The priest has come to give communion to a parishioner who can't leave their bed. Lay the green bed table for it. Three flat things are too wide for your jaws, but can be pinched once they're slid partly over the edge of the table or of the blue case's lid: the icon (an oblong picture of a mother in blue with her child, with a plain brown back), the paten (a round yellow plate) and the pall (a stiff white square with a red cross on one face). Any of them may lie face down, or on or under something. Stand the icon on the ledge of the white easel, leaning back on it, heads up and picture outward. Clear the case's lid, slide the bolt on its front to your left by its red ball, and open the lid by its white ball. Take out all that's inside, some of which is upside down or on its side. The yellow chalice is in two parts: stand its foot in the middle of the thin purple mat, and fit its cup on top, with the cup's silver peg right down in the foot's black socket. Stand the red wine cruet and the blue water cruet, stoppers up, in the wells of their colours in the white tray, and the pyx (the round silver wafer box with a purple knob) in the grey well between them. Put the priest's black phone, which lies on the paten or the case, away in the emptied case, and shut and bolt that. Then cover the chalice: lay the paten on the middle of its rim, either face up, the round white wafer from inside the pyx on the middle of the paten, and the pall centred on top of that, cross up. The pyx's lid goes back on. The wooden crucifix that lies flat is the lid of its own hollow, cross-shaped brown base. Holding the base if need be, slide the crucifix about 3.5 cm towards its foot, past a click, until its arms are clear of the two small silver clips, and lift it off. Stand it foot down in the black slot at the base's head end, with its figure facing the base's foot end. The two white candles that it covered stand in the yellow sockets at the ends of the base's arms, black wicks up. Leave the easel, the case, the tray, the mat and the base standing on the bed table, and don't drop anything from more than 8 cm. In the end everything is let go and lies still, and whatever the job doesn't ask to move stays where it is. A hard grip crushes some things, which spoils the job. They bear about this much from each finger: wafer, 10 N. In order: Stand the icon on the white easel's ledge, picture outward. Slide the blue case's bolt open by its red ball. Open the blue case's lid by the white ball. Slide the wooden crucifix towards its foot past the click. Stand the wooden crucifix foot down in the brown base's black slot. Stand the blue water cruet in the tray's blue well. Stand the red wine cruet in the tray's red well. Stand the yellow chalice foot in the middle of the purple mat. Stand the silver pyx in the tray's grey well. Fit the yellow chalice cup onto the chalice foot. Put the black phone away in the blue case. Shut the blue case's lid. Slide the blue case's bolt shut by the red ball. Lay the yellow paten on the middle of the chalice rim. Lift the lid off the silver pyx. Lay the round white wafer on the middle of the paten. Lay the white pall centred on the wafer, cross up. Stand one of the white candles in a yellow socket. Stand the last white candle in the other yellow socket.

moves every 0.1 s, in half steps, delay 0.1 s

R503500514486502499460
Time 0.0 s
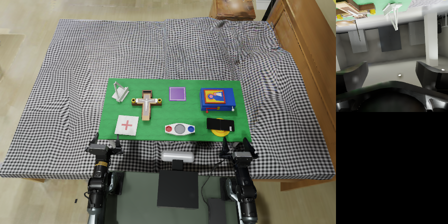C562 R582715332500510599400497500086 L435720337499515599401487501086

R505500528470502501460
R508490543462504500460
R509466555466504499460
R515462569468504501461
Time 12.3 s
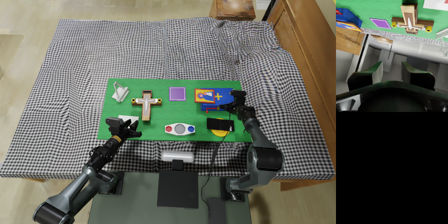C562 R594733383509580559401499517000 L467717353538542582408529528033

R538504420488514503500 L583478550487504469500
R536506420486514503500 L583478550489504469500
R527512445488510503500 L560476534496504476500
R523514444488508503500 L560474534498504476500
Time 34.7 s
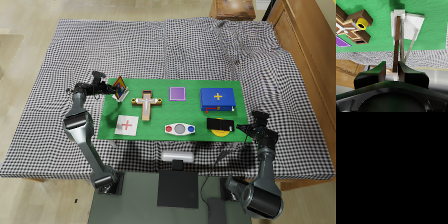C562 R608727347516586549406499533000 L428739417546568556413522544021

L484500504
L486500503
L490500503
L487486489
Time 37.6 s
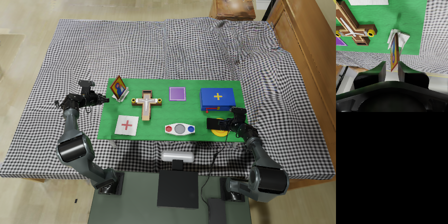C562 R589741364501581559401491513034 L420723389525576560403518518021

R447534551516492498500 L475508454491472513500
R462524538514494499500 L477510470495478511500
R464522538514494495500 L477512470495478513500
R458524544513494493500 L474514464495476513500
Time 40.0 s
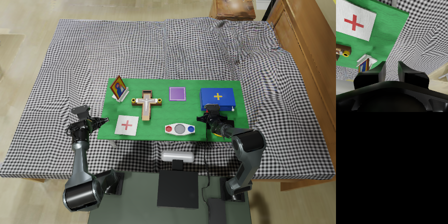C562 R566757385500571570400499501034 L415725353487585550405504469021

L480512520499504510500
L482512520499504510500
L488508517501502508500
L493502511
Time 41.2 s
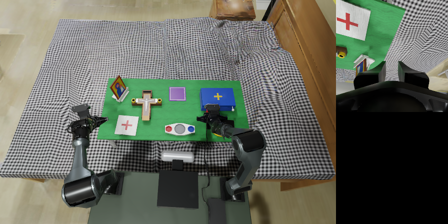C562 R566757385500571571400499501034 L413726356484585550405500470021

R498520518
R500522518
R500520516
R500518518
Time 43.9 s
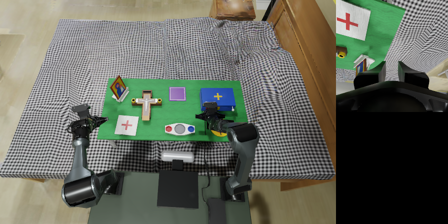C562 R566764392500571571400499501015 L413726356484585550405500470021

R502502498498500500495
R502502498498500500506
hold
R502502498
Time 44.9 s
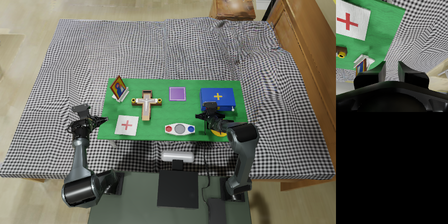C562 R566764392501571570400500501015 L413726356484585550405500470021

R470502497
R476502498
R476502498
R472502499
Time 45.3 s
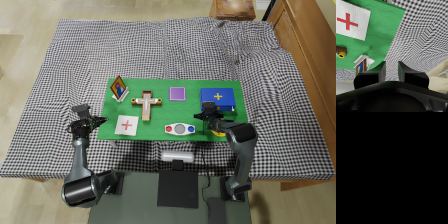C562 R563764392501571570400500502015 L413726356484585550405500470021

R474502499
R480502498
R484502498
R486502499
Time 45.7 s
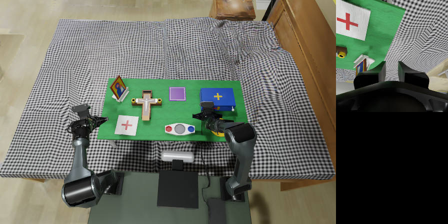C562 R562764392501572570400500502015 L413726356484585550405500470021

R486502499
R486502499
R488502499
R492502499
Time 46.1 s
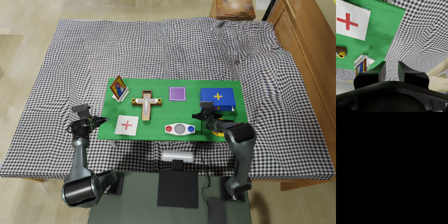C562 R561764392501571570400500501015 L413726356484585550405500470021

R496502498
hold
hold
R500502498500500500520
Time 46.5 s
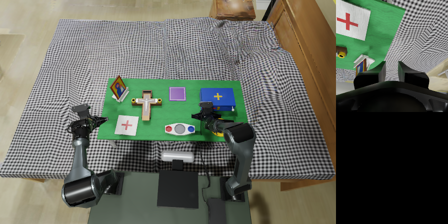C562 R560764392500571570400499501015 L413726356484585550405500470021

R500502498500500500520
R502500500500500500511
R506496503
R506494503
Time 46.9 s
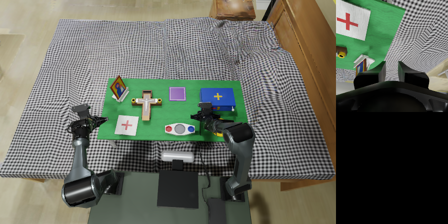C562 R559765391499572570400499500034 L413726356484585550405500470021

R506496503
R506496503
R506496503
R503486492
R502478482
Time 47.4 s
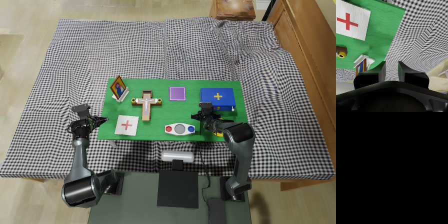C562 R559765391500572570400499501034 L413726356484585550405500470021

R501470474
R497468470
R494480478
R493492487
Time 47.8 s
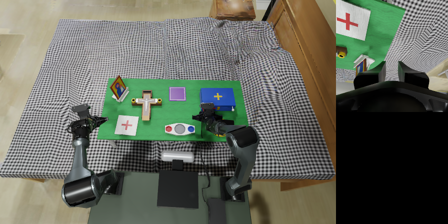C562 R561760388501571570400499502034 L413726356484585550405500470021

R491500493
R491502495
R491500495
R492500497
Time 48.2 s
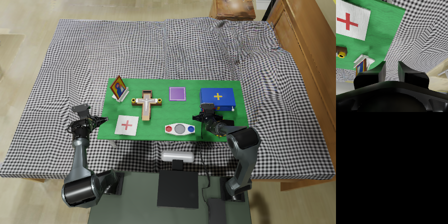C562 R561759387501571570400499502034 L413726356484585550405500470021

R494500497
R496500498
hold
hold
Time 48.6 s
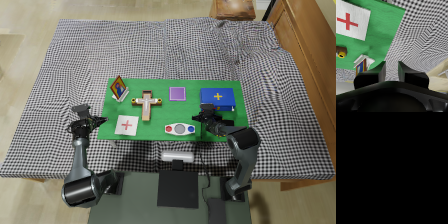C562 R560759387500571570400499501034 L413726356484585550405500470021

hold
R510480501
R520462500504500502500
R546442501
R569432503506502501500
R581440504502502498500
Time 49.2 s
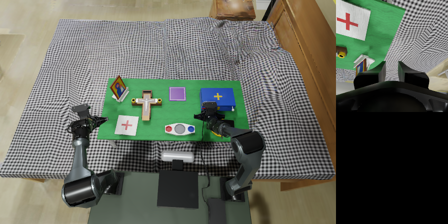C562 R563752387499570572400497501034 L413726356484585550405500470021

R585454502
R576468501495500494500
R579478502494502497500
R583484506491502495500
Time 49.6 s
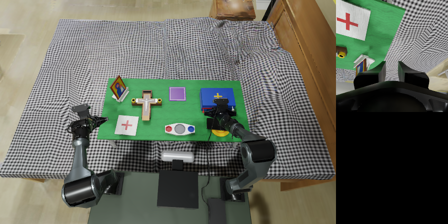C562 R576745387500570571400498502034 L413726356484585550405500470021

R581488508492502497500
R583500508490500497500
R579510506486500497500
R575520505486498499500
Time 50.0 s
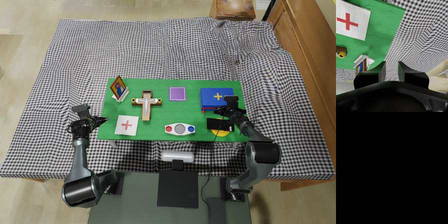C562 R589743388502573568400501503034 L413726356484585550405500470021

R551522503488500501500
R536528502488498501500
R526532501488500505500
R526534501486500505500
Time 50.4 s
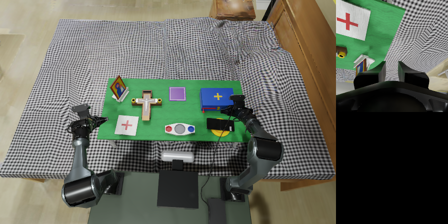C562 R597745388503577564400502501034 L413726356484585550405500470021

R522532500488500505500
R518526502491500507500
R516522500491500507500
R514520501493500507500
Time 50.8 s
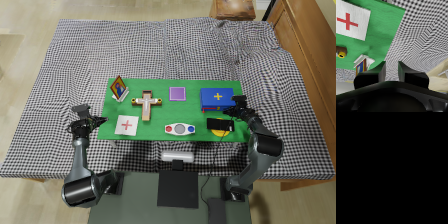C562 R601749388502580560400502500034 L413726356484585550405500470021

R512520501493502507500
R512520499492500505500
R508518499493500507500
R506512499495500507500
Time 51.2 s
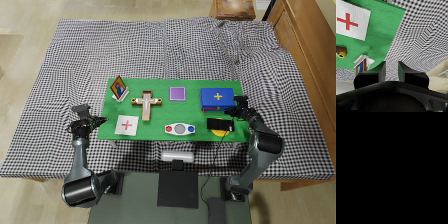C562 R603751388501581558400502500034 L413726356484585550405500470021

R502508500497502506500
R500506500496502504500
R498506500496502504500
R498506500497502506500
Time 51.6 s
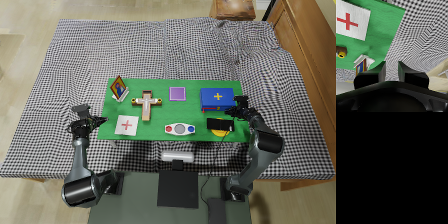C562 R603752388501582557400501500034 L413726356484585550405500470021

R498506498
R500504498
hold
hold
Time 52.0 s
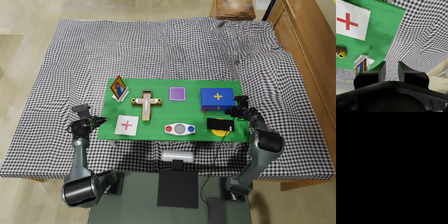C562 R603753388500583556400499500034 L413726356484585550405500470021

hold
hold
R499510508
R499518512
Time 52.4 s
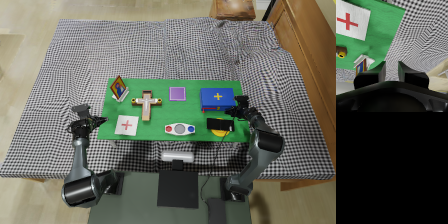C562 R603753388499583556400499501034 L413726356484585550405500470021

R500520516
R501512512
R501508514
R499508514
